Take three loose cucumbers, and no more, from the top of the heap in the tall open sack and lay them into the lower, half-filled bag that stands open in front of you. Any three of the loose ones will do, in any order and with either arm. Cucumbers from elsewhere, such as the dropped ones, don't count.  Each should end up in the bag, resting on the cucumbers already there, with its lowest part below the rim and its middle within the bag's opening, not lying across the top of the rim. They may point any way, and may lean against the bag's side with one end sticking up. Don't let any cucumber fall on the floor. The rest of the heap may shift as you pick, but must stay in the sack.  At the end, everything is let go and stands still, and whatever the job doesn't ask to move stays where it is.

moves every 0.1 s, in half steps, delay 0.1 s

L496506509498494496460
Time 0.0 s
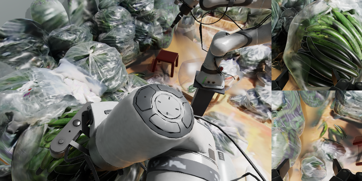C545 R566612535455587519538499592089e699567461 L464611287453587516538504592088e611567249

L493512517495486496460
L489522531492474488461
L483526540488462486471
L476528546483448480481
L472526550481440476491
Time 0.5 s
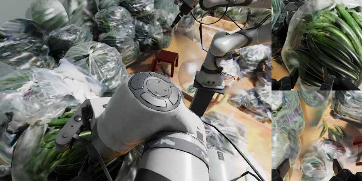C545 R566612535455587519538499592089e699567461 L464616292456590505525507597045e607562256

L471526553478432471500
L470526556478428466500
L468524557478424466500
L467524558478424466500
L464524557476424467500
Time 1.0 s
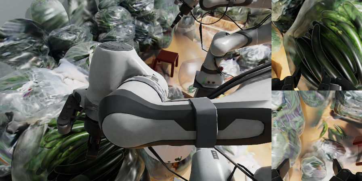C545 R566612535455587519538499592089e699567461 L462623300477594477484520597045e589549273

L464524557476424467500
L464528557476426467500
L465532559476426467500
L469540550480432470500
L473546543482440473500
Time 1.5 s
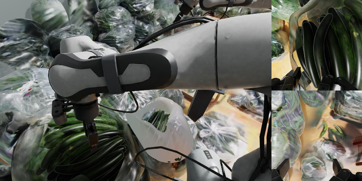C545 R566612535455587519538499592089e699567461 L460630308510591459450540577045e558541281

L480546526488454481500
L489544513491468487500
L492522506492480493500
L495500503495488498500
L496486505495494503500
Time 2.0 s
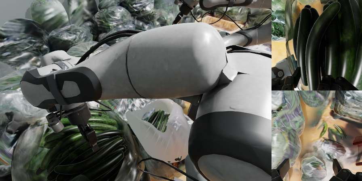C545 R566612535455587519538499592089e699567461 L459641310528587459441549563045e535541279

L496478505495498503500
L496480502495498503500
L497482499
L496486500
L497492499
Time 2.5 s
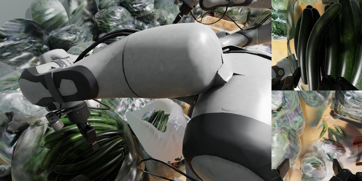C545 R566612535455587519538499592089e699567461 L458639311527586458439550562045e534541279

hold
hold
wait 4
L503512496
L504520491504500498500
L509536482504502495500
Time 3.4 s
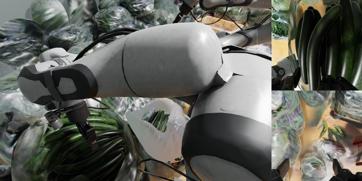C545 R566612535455587519538499592089e699567461 L458638311528586457439550561045e534541279

L513552473504502495500
L514562470507502496500
L514566470508504498500
L513560473509504500500
L513552477507504501500
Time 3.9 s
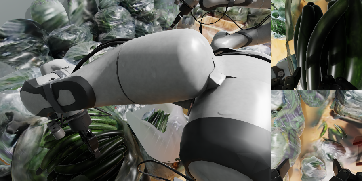C545 R566612535455587519538499592089e699567461 L460647306531585457440552560045e533542278

L511542483508504503500
L511534486508506503500
L508526489506506504500
L506518490506504504500
L503512492506504504500
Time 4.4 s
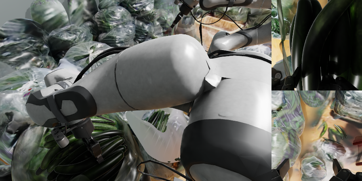C545 R566612535455587519538499592089e699567461 L462652304532585458441553561045e533542278

L501508493506504504500
L501508493506504504500
L501508493506504504500
L501508493506504504460
L502504495506504504460
L504498495504504503460e522496504
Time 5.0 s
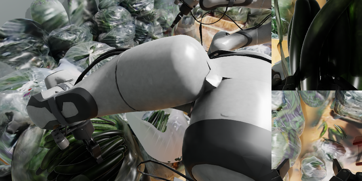C545 R566612535455587519538499592089e699567461 L461652304530586458440551562033e533541278

L507502496503502501467
L507502496503500501467
L507502496502500499467
L507502496
L507502496
L508502498
L508502498
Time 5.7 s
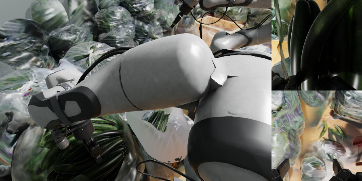C545 R566612535455587519538499592089e699567461 L461652304529586459441550563033e535541278

L508502498
L508502498
L506502499
L505502497
L505502497
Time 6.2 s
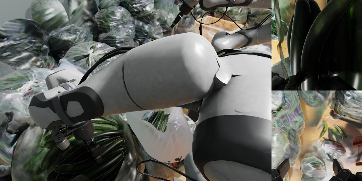C545 R566612535455587519538499592089e699567461 L462652304529587459440549563033e536541279

L505502497
L505502497
L505502497
L504488500
L503474501
L500450504501502497490
L496424506
L500392518501506502490
L502366530502508504490
L540372556505510504490
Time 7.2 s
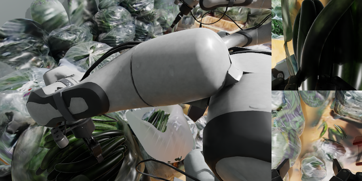C545 R566612535455587519538500592089e699567461 L463646304530587460442550564033e540540279

L577388575505514504490
L615422589505516504490
L637450591503520505490
L648470586504524507490
L648482579505528509490
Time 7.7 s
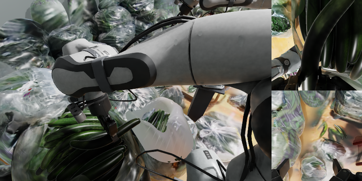C545 R566612535455587519538500592089e699567461 L483633320527589463448546572033e560541282

L647484575506530512490
L642484575507532514490
L640482576508534516490
L638484580510536515490
L637488583510534515490
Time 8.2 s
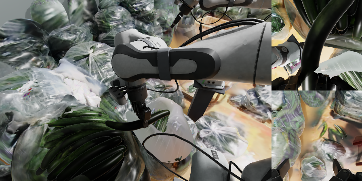C545 R566612535455587519538500592089e699567461 L512633335516592464461540583033e582545278

L636492585510534515490
L634508586512532514490
L632524590512530514490
L620556585512526514490
L611582580509522513490
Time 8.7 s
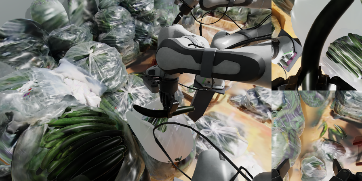C545 R566612535455587519538500592089e699567461 L538638349504595468478532592033e595551272

L588612567507518510490
L571632556506514508490
L550646544506508504490
L537654537
L528658533
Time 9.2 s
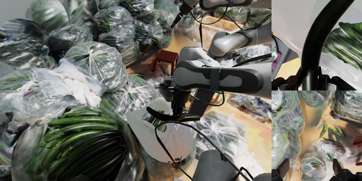C545 R566612535455587519538500592089e699567461 L548665355493595471486528595033e596552275

L526658534504498494490
L533656537503498492490
L540654542505498488490e456514628
L545640549508498489490e489538618
L544628551509500491490
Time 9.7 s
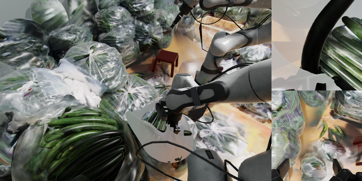C545 R566612535455587519538500592089e699567461 L547698352495595469483530594033e591554294

L538608552506504495490
L536592558507506496490
L537570567508508498490
L539552572510510497490
L545526574509510495490
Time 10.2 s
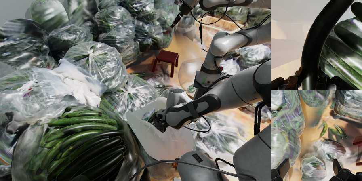C545 R566612535455587519538500592089e699567461 L546717349495594467481531593033e594563309

L547508575511508495490
L550494575512508492490
L553488576512508492490
L554486574512506492490
L553486572512506492490
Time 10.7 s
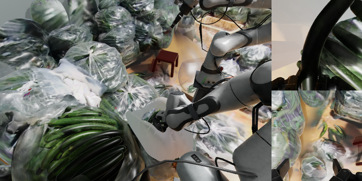C545 R566612535455587519538500592089e699567461 L545720351494594467482531593033e596567311

L550486562510506493490
L537488542508502494490
L523490519504500495490
L510494502
L504496494
